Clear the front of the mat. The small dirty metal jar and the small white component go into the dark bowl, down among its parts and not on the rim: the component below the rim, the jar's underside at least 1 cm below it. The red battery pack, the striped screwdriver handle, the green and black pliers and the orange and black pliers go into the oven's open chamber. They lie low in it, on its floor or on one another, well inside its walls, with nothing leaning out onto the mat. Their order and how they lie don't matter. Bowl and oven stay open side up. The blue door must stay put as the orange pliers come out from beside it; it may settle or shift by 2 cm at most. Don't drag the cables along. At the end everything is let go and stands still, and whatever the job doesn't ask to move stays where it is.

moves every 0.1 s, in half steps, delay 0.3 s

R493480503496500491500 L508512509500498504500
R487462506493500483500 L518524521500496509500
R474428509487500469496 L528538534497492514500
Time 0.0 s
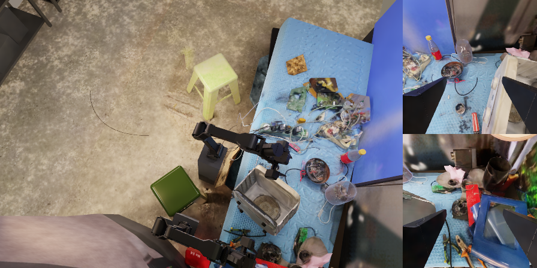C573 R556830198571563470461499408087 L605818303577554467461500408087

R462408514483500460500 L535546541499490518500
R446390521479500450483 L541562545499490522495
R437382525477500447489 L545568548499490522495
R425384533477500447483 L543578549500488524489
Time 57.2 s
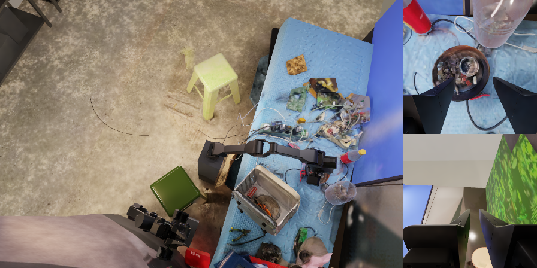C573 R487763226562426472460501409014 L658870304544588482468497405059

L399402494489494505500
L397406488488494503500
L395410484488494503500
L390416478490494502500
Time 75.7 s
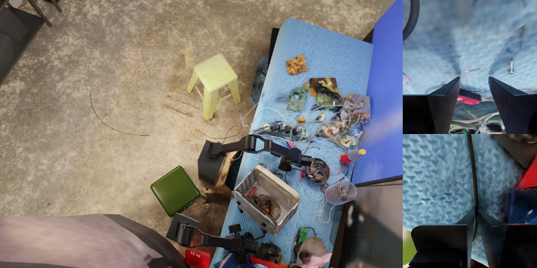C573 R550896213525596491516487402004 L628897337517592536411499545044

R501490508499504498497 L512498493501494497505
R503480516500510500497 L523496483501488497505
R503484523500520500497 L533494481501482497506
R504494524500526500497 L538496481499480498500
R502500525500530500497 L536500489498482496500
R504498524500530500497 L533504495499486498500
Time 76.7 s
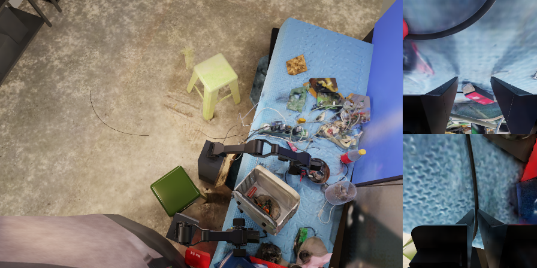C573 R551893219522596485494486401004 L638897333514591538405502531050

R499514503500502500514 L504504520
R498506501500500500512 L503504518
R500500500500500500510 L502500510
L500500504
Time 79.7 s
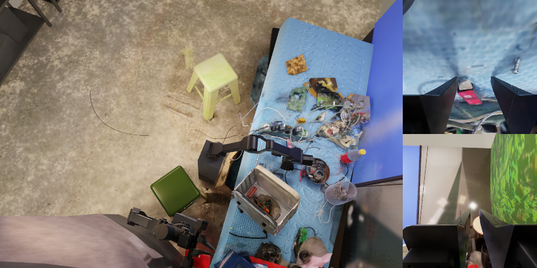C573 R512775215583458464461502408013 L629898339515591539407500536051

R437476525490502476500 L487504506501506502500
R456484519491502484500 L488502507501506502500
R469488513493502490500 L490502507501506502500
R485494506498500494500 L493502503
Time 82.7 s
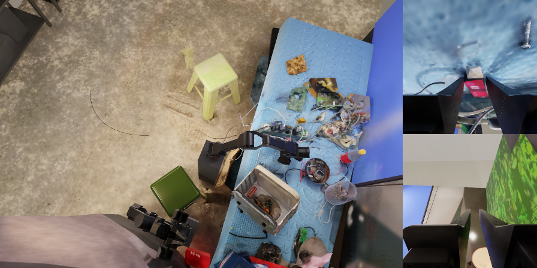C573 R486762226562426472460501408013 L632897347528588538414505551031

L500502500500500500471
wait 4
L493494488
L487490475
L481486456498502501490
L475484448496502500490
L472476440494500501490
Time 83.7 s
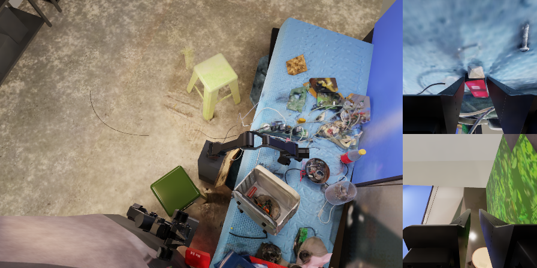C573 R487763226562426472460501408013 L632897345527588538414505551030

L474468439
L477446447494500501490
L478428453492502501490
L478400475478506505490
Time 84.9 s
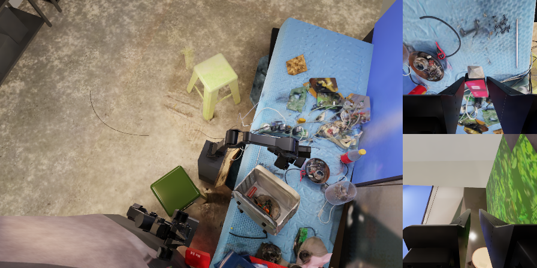C573 R487762226562426472460501408013 L614855322526596502420520557030

L428406435481510486490
L429416431482512488490
L426424425483512490490
L433442425484510494490
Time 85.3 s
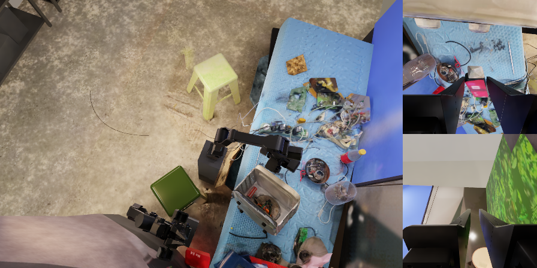C573 R487762226562426472460501408013 L600835310534593488428534560030

L441454430485510496490
L455468441488508497490
L462478447489506500490
L473486462494504501490
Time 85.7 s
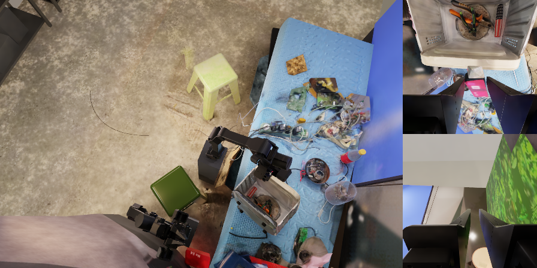C573 R487762226562426472460501408013 L586821295537589474434545561030

L479492472496504500490
L492496486
L498498496
hold
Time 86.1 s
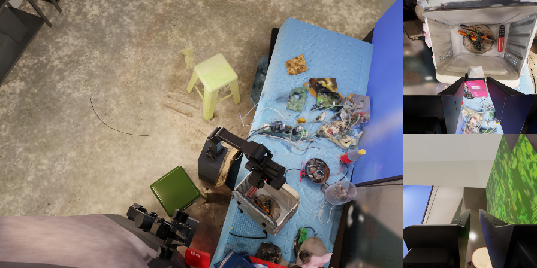C573 R487762226562426472460501408013 L579817285536587468437549560030

hold
hold
hold
L489514485498504510508
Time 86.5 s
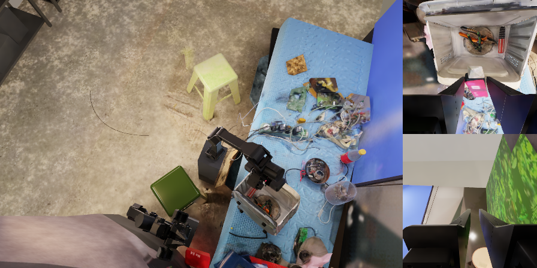C573 R487762226562426472460501408013 L579817284537587467437549561030

L480530474497506519500
L480554465499508522500
L488572466503508523500
L499584472507506521508
L505588481510504518500
L510588489512502517500
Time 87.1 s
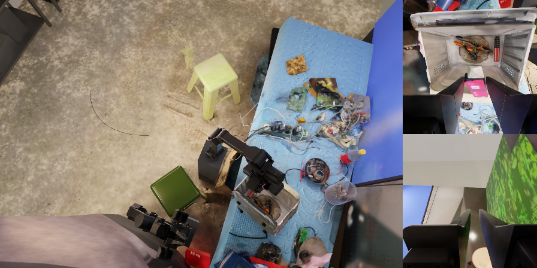C573 R487762226562426472460501408013 L576824279525590465435542563031

L510588493513504516500
L508586494513504516500
L508584494513504516500
L510578493513502516500
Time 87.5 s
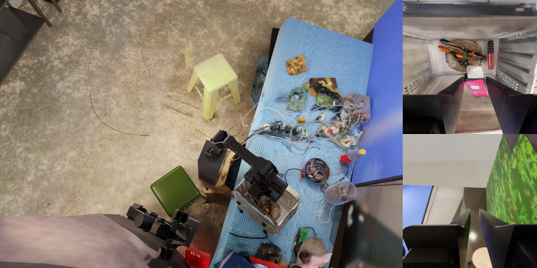C573 R487762226562426472460501408013 L577842276513595471432529567032

L510572493512502512500
L508566494511502510500
L507564495511502510500
L507556495510502509500
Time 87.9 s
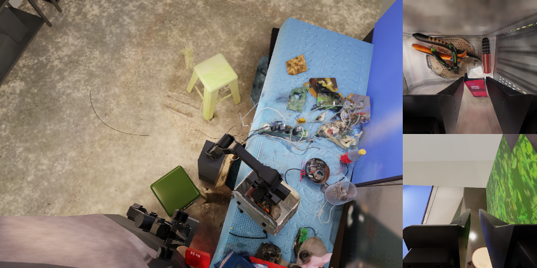C573 R487762226562426472460501408013 L578857275503598479431517570032

L505550496509502507500
L504546494509502507500
L504544494509502507500
L503538497507502506500
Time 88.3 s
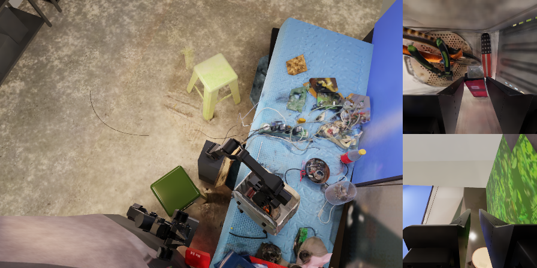C573 R487762226562426472460501408013 L580871274495599487431506572032

L505530496503500503500
L501516497503500501514
L499506498503500501510
L500502500500500500505
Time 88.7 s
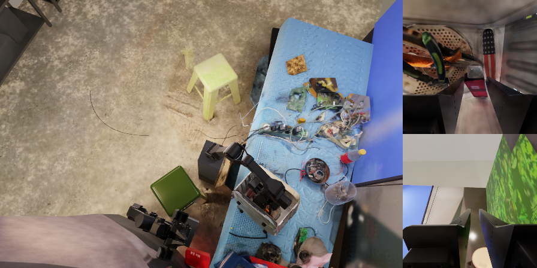C573 R487762226562426472460501408013 L580879273491599493431499573032

hold
hold
hold
hold
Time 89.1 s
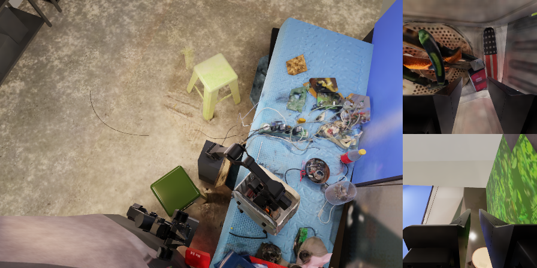C573 R487762226562426472460501408013 L580880273491599494432498573040

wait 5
L499480503497500497500
L498460505495500493500
L497442508492498491500
L496436511489498490500
L493426509488498488500
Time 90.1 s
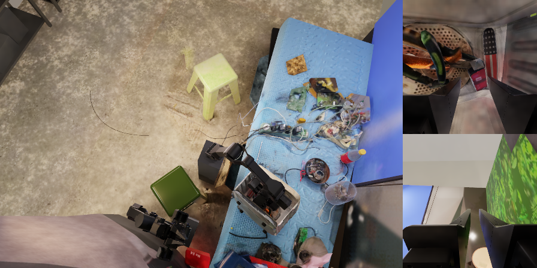C573 R487762226562426472460501408013 L580880273491599493432499573042

L493420509488498488500
L494414511487498486500
L495410513485496485500
L495406513486496482500
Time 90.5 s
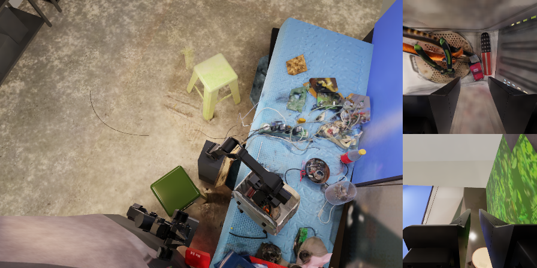C573 R486762226562426472460501408013 L579865275499599485431511571042

L495400513485496480500
L494394516486496478500
L491392519485496476500
L494398527486494473523
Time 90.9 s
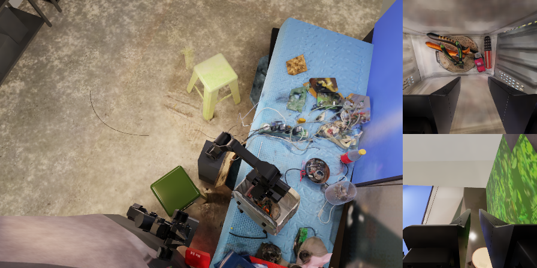C573 R486762226562426472460501408013 L579846277511596475431525568042

L497406528489496474523
L500420524490496478527
L499434522491496480512
L500456515494498485514
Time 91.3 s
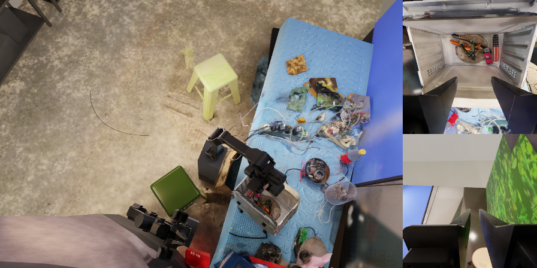C573 R486762226562426472460501408013 L577827280525591467435541563053

L500468511498498490505
L500484504498500496505
L499494503
hold
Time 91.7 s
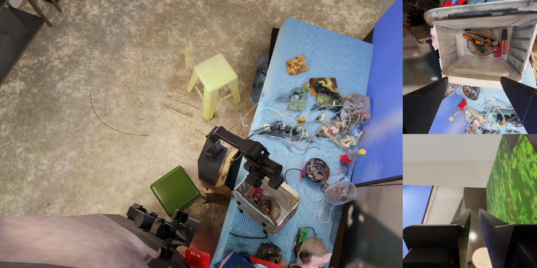C573 R487763226562426472460501408013 L578813285539584463440554559084

hold
hold
hold
hold
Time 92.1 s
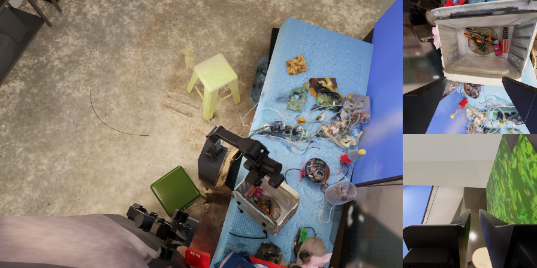C573 R487763226562426472460501408013 L578812285540584463440555558087

hold
hold
hold
hold
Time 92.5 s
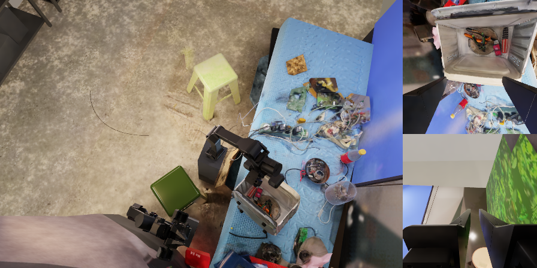C573 R487763226562426472460501408013 L578812285540584463440555558087

hold
hold
hold
hold
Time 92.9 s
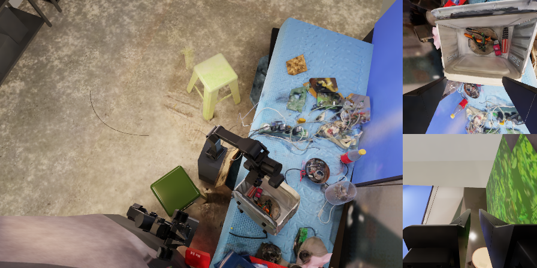C573 R487762226562426472460501408013 L578812285540584463440555558087

done
